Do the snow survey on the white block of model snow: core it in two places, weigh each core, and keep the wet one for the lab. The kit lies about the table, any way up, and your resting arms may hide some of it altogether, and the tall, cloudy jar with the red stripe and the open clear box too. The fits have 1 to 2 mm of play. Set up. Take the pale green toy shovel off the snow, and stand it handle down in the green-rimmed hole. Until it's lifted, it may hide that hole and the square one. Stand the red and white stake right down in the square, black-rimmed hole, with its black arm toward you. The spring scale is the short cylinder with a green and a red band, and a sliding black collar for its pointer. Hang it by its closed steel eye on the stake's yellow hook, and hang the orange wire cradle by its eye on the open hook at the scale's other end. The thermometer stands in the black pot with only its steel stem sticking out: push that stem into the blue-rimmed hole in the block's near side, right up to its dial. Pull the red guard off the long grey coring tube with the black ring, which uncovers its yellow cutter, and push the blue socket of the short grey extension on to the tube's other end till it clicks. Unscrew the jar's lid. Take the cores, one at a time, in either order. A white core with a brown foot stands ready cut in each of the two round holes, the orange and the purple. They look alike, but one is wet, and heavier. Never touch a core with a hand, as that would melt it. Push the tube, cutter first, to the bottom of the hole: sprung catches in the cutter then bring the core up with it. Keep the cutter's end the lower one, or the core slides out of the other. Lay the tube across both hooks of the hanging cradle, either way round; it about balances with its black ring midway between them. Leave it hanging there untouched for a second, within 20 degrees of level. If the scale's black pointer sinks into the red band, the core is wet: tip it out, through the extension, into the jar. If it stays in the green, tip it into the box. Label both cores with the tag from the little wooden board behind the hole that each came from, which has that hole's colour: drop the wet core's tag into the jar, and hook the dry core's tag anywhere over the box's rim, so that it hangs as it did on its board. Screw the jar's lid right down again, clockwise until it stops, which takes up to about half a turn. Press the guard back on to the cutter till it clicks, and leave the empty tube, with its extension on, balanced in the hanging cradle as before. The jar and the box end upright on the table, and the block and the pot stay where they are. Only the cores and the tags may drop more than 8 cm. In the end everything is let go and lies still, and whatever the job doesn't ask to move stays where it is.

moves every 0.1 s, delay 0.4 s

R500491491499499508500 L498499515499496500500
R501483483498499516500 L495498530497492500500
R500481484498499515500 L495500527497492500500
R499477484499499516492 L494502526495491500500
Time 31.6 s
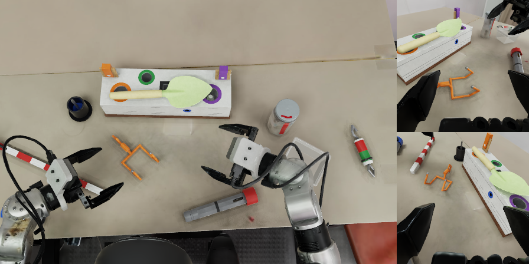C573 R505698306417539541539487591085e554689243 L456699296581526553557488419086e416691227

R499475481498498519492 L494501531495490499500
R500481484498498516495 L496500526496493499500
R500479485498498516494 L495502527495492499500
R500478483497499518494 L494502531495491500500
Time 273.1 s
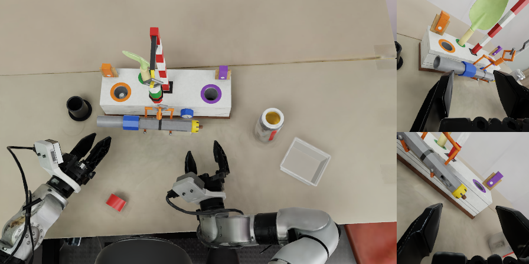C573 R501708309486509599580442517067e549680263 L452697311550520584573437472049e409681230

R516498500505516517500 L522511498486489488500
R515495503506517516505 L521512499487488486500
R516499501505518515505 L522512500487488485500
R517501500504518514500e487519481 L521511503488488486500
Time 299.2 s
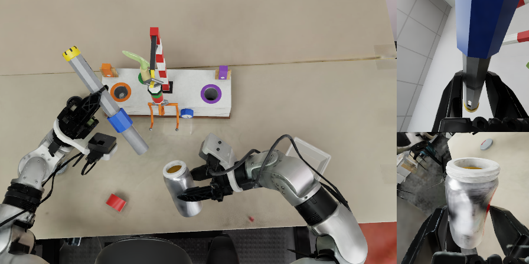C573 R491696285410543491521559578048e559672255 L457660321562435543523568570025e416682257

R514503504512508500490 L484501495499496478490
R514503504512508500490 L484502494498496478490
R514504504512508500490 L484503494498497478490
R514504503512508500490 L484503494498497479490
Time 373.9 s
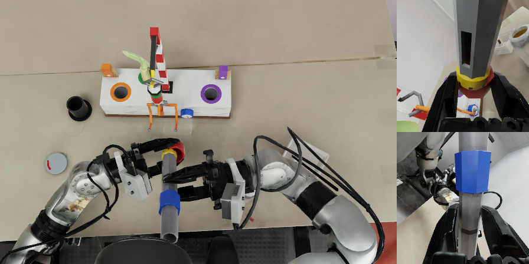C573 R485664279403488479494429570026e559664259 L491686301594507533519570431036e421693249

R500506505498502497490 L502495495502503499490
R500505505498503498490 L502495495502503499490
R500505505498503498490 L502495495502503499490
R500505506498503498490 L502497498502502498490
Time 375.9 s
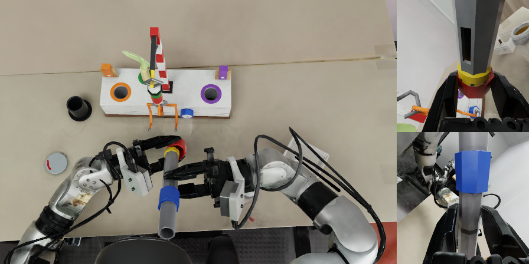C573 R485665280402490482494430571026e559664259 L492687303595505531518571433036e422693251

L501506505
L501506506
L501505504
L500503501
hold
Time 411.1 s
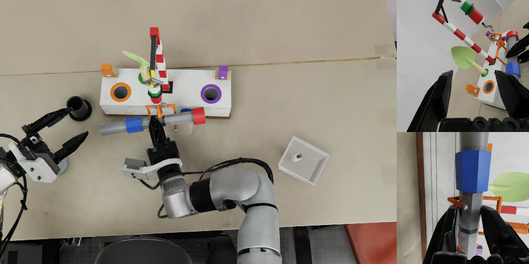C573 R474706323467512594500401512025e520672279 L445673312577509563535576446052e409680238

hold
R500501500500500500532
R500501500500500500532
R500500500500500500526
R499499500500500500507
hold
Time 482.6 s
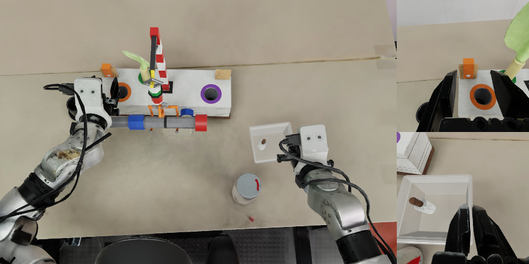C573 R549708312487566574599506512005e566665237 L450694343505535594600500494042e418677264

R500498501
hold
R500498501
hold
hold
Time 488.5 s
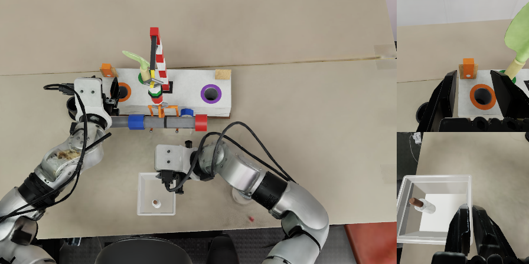C573 R476714294425565495500507600005e545678268 L450694343505535594600500494042e418677264

R496507497
R496507497
R496505497
R496502496
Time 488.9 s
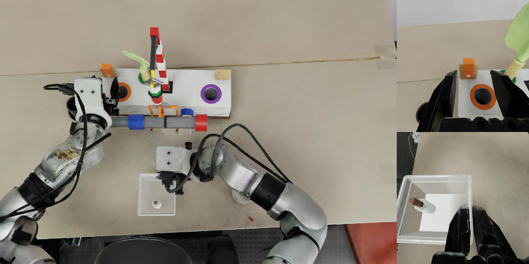C573 R476717295425566495500507600005e545679267 L450694343505535594600500494042e418677264

R496501496
R496501496
R496501496
R496501496
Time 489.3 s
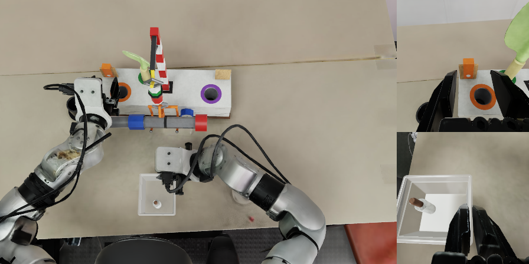C573 R476718295425566496500507600005e544680267 L450694343505535594600500494042e418677264

R496501496
R496501496
R496501496
R497500497
R498500498
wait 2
R499499499500500500518
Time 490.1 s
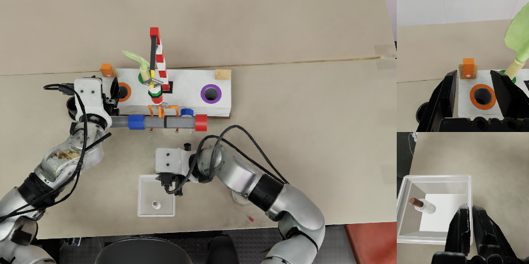C573 R475719294425566495499507600005e544680267 L450694343505535594600500494042e418677264

R499499499500500500518
R499500499500500500514
hold
hold
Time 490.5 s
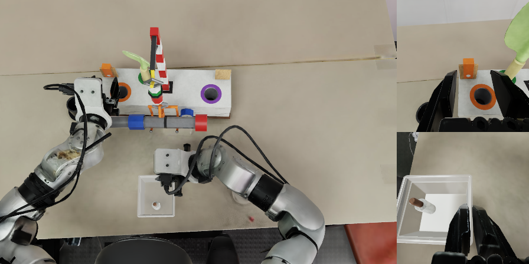C573 R475719294425566495499507600008e544680267 L450694343505535594600500494042e418677264

hold
hold
hold
hold
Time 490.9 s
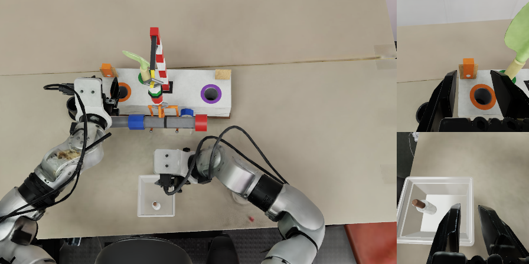C573 R475719294425566495499506600022e545679267 L450694343505535594600500494042e419677264

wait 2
R508493501 L499503510500499500500
R516486501 L498506520500498499500
R522480502 L496509524
R521477501 L494510521
R512484500 L495508515500499501485
R504490500 L497506511500499501485
R499496500 L498503506500499501491
R500497501 L499502503
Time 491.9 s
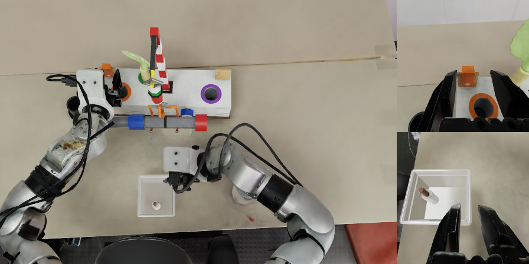C573 R481715295426567496500506600022e548677266 L451695348505535594600498495042e422677267

R500497501 L500503501
R500498501 L501506501
R500498501 L500505500
R500498501 L499504500
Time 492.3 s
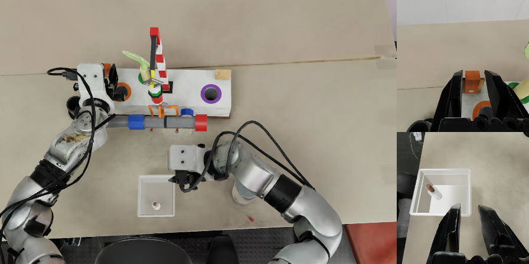C573 R483712294425566495499506600022e550675265 L450697352503535594600499497027e424678269

R500498501 L499502500500501501472
R500498501 L499501500500500501473
R500498501 L499501500500500501483
L499501500500500500483
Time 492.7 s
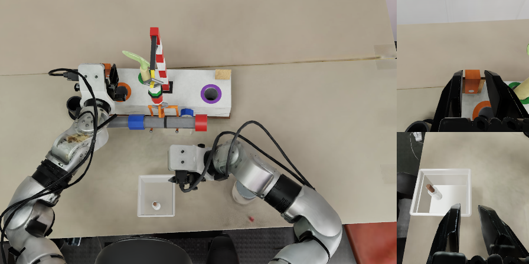C573 R483712294425566495499506600022e550675265 L450699352503535594600499497027e424678269

L499501500500500500483
L499497500
L499494499
L499491499
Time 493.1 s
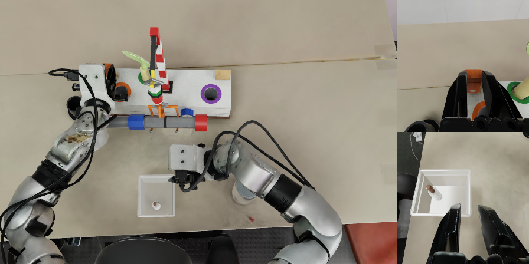C573 R483712294425566495499506600022e550675265 L450699352504535594600499496017e424678269

L499487500
L500484500
L499483500
L500488500
L500489500
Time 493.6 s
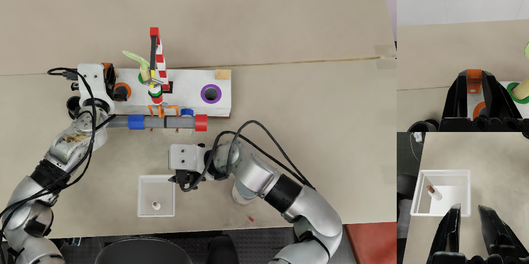C573 R483712294425566495499506600022e550675265 L450697352504535594600499496017e424677269

L500490500
L500488500
L499489500
L499490500
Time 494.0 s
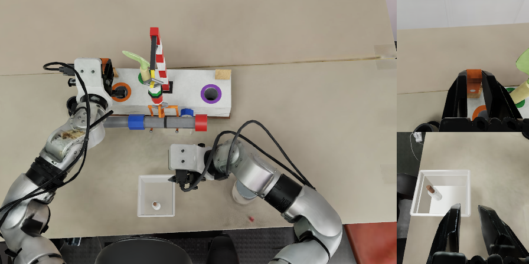C573 R483712294425566495499506600022e550675265 L450692352504535594600499496017e423675270

L499490500
L499490500
L499493500
L499496500
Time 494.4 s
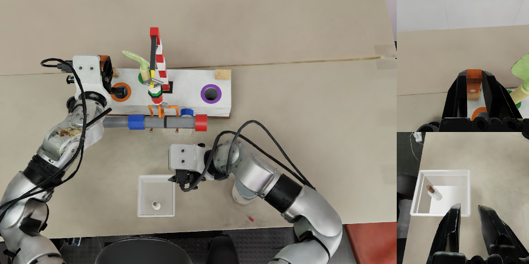C573 R483712294425566495499506600022e550675265 L450689352504535594600499496017e423674270

L499498500
L499498500
L499498500
L499498500
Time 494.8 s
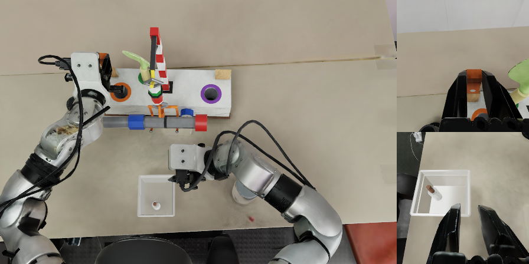C573 R483712294425566495499506600022e550675265 L450687352504535594600499496017e422672270

L499498500
L499498500
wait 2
L503497489500508500490
L506496478500516501490
L509496469500522500490
L515497467500524499490
L515497467500524499490
L514497468500524499490
L513498467500523499490
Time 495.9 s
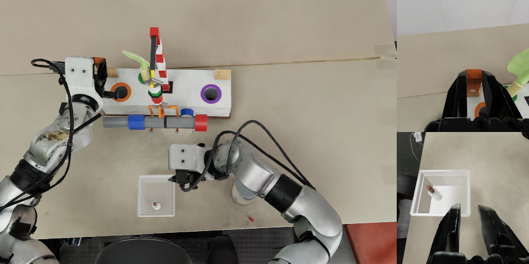C573 R483712294425566495499506600022e550675265 L449686346516535592599501483017e417671265

L512500467501523498490
L512500467501523498490
L510500468502523499490
L510501468502523500490
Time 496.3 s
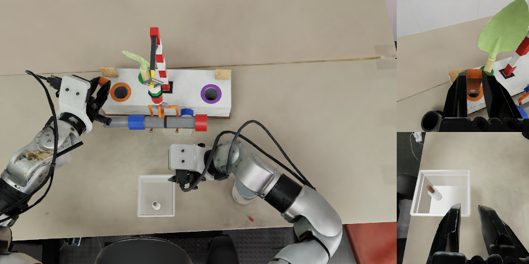C573 R483712294425566495499506600022e550675265 L453686336538536585591500459017e411668258

L509503468501523500490
L508505468501523499490
L507507468501522499490
L506509468501522500490
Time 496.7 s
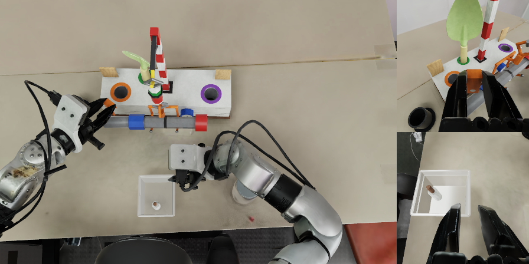C573 R483712294425566495499506600022e550675265 L456687324560536572577499436017e407664251

L505510468501522501490
L504513468500522501490
L503516467499522501490
L504518467499521500490e500513497
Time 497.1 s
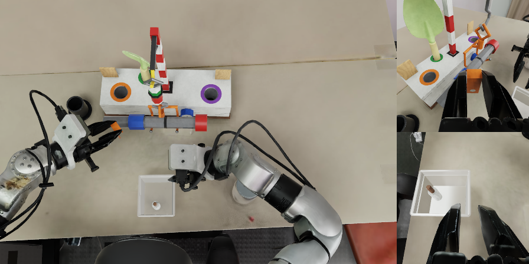C573 R483712294425566495499506600022e550675265 L460689312578534552556499417017e406662246

L504519467499521500490e501516497
L502512478500514500490
L500510483501512501490
L501513482499511501490
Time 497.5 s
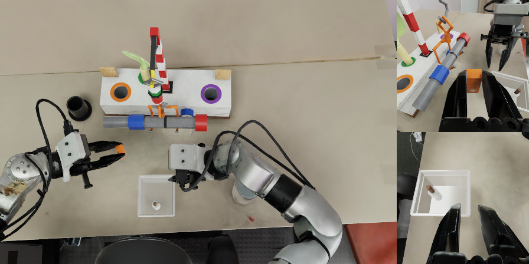C573 R483712294425566495499506600022e550675265 L463693300590535526528500404017e405664245

L501515481498511500490
L500514484498509500490
L499513489498505500490
L499513493498503500490
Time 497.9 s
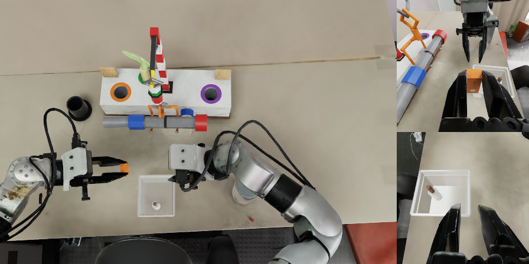C573 R483712294425566495499506600022e550675265 L465696292593534510510502401017e406667245

L499514495
L499514496
L498513496498501501490
L498513495
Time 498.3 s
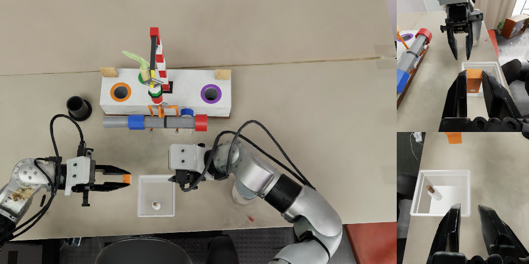C573 R483712294425566495499506600022e550675265 L465699289594535502502502400017e406670245

L499511496
L499507497
L499505497
L499504497
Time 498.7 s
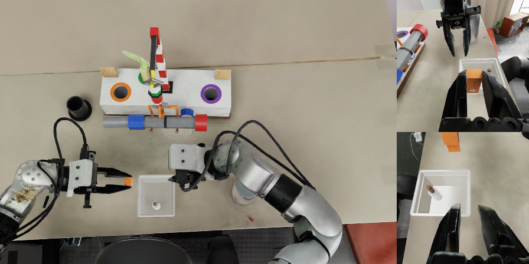C573 R483712294425566495499506600022e550675265 L465703288594535500500502400017e407672246

L499504497
L499504497
L499504497
L499504497
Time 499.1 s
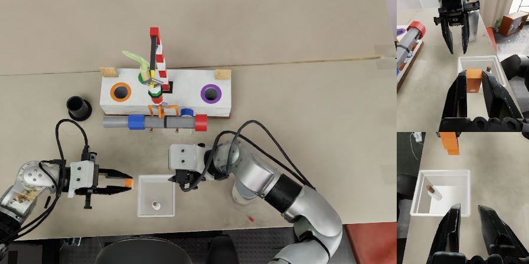C573 R483712294425566495499506600022e550675265 L465704288593536500499502400017e407672246

L499504497
L499504497
L499503498
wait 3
L503504498
L507507497501498500490
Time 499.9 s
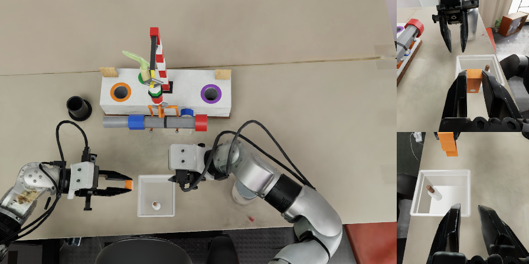C573 R483712294425566495499506600022e550675265 L465705287593536500500501400017e407673245

L507512497
L506514498
L506513499
L505511500
L506508500
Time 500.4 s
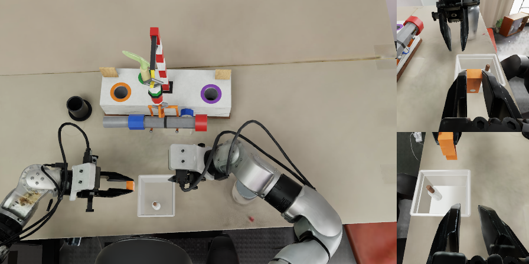C573 R483712294425566495499506600022e550675265 L466706287593535501501500400017e407673245

L507507500
L505509501
L502511500
L501511501
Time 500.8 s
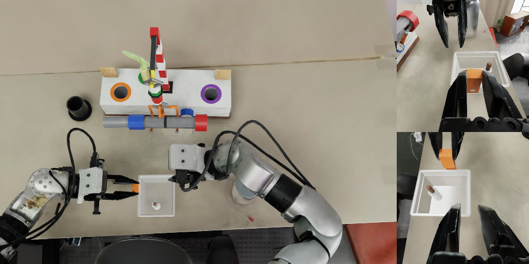C573 R483712294425566495499506600022e550675265 L468710286594535502501501400017e408676245

L501510500
L501508499
L500507499
L500508499
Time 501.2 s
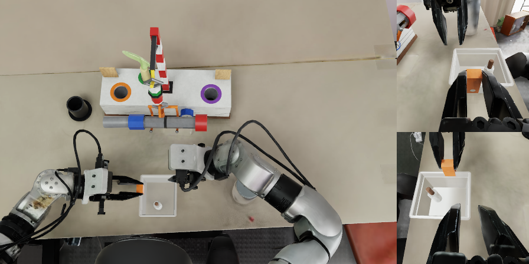C573 R483712294425566495499506600022e550675265 L470713286594535502502501400017e410679246

L501508499
L501506499
L500505498
L499504498
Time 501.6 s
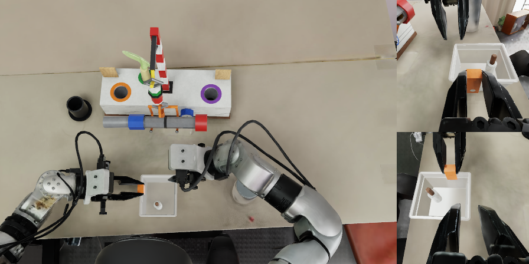C573 R483712294425566495499506600022e550675265 L470716287593535502502502400017e410680246

L499504498
L499504498
L499504498
L499504498
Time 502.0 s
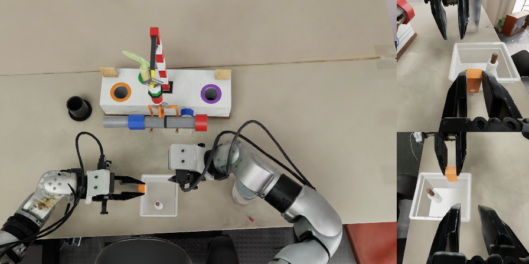C573 R483712294425566495499506600022e550675265 L470716287594534502501503400017e411681246

L499504498
L499504498
L499504498
L500504498
L500503498
L499503498
L500503498
L499503498
L499503498
L499503498
L499503498
L499503498499500501514
L499503498499500501514
L499503498498500501512
L499503497
L500503497
L500503497
L500503497
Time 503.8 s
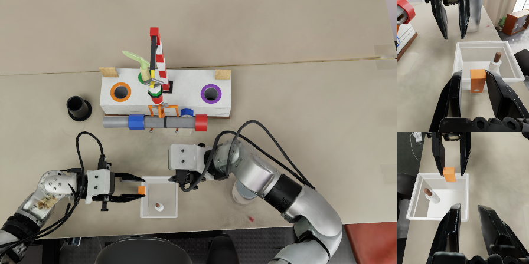C573 R483712294425566495499506600022e550675265 L470716287594534503502503400029e411681246

L499503497
L500503497
L500503497
L499503497
L500503497
L500503497
L500503497
L500503497
L499503497
L499503497
L500503497
L499503497
L499503497
R504490500 L497497497499501500512
R508481500 L494492497498501500512
R510473500 L491482497499501500507
R508472499 L493470499
R505481499 L498467502502500497500
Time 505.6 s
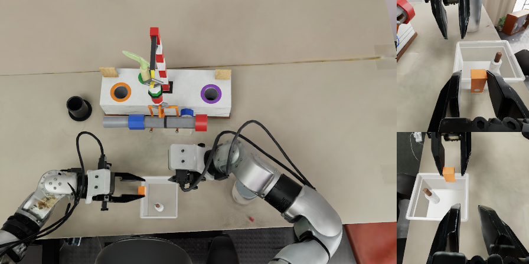C573 R483712295425566495499506600022e550675265 L470716287594535503502503400032e411681246

R502491498 L502473502502500496500
R500498498 L503480502501500496500
L502482503502500497500
L502484503502500498500
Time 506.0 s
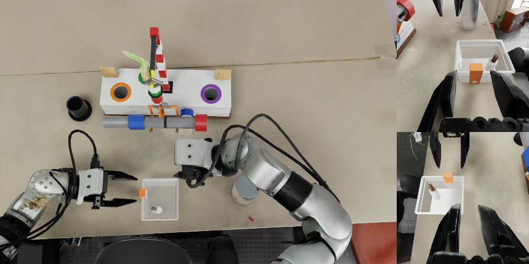C573 R487703295425566496499506600022e553671265 L466711286592538501501500400041e408676245

L502483503502500498500
L502483503502500497500
L502486503502500497500
L503489503503500497500
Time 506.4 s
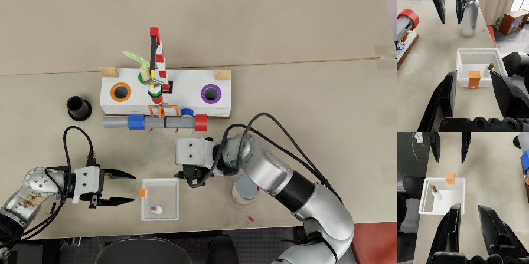C573 R487702295425566495499506600022e553670265 L466708286593538501501499400041e407673245

L502491503503500497500
L502492503503500498500
L502492503503500498500
L502492502502500498500
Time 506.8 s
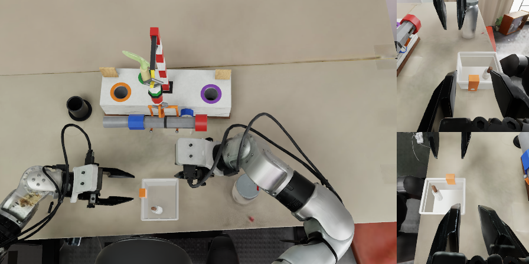C573 R487702295425566495499506600022e553670265 L466705286593537501501499400041e407672245

L502493502502500498500
L501493503502500498500
L502492503502500497500
L502493503502500497500
L502493503502500497500
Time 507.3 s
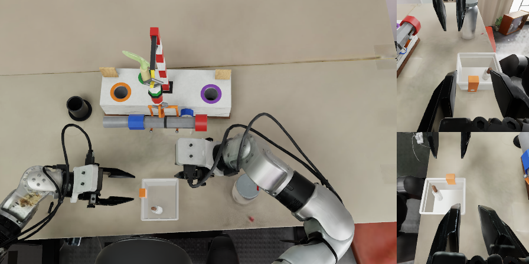C573 R487702295425566495499506600022e553670265 L466705285593538500501499400041e407671245

L502493503503500498500
L502492503503500498500
L502492503503500498500
L501493503503500498500
L501493503502500498500
L502493503502500498500
L501493503502500498500
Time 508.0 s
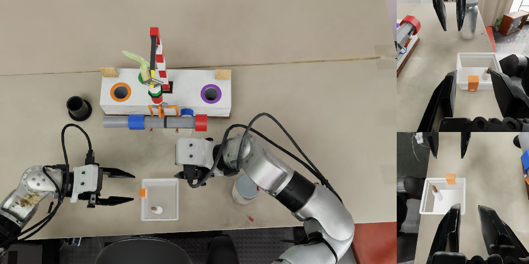C573 R487702295425566495499506600022e553670265 L466705285593537500501499400041e407671245

L501493503503500498500
L502493503503500497500
L502493503503500497500
L501493503502499498500
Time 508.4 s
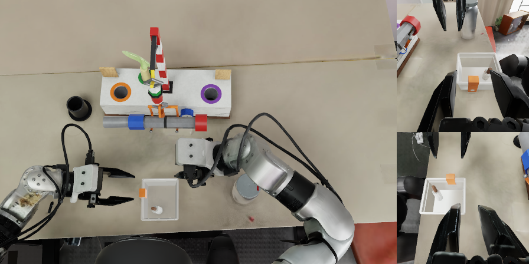C573 R487702295425566495499506600022e553670265 L466705286593538500501499400041e407671245

L501494503
L501493503
L502493503502500497500
L502493502502500497500
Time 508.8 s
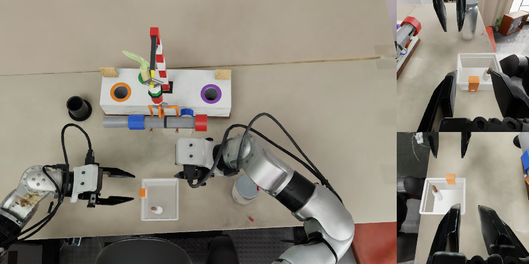C573 R487702295425566495499506600022e553670265 L466705286593537501501500400041e407671245

L502493503503500497500
L502493503503500497500
L502493503502500498500
L502493503502500498500
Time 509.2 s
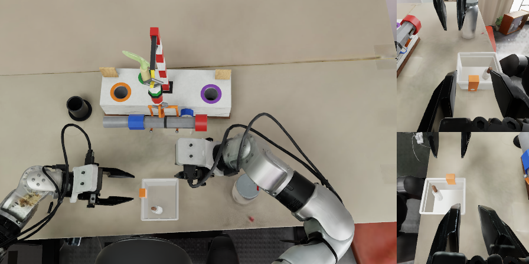C573 R487702295425566495499506600022e553670265 L466705286593538501501499400041e407671245

L502493503
L502493502503500497500
L502493502502500497500
L502492502503500498500
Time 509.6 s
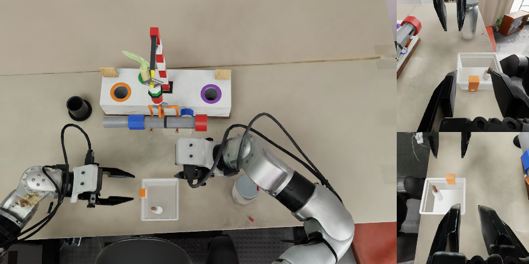C573 R487702295425566495499506600022e553670265 L466705286593537501501499400041e407671245

L502492503503500498500
L502492503502500498500
L502493503502500498500
L502493503502500497500
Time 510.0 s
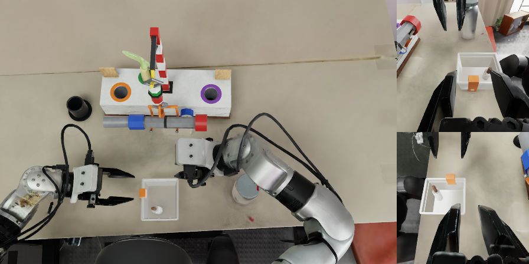C573 R487702295425566495499506600022e553670265 L466705286593537501501499400041e407671244

L502493503502500497500
L502493503503500497500
L502492503503500497500
L502492503503500497500
